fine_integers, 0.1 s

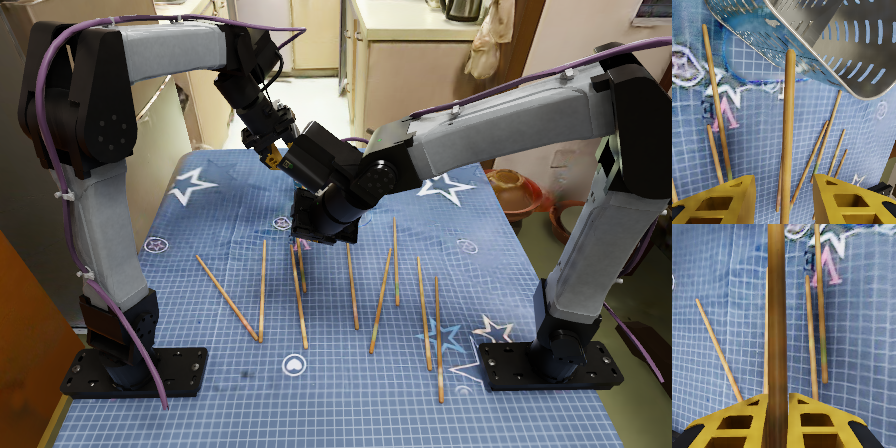R 171 58 143, 46 41 -79, 11 -91 -41, 5. L 331 90 182, 8 -46 -88, 14 -87 47, 25. Camera -319 21 582, 76 -2 -65, -2 -100 0
17079,5845,14294,-26207,1,-6738,475,33120,9015,18210,26472,2101,623,2521

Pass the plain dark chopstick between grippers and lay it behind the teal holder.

16776,5835,14133,-26261,-206,-6568,0,33373,10912,21214,26612,1799,280,2578
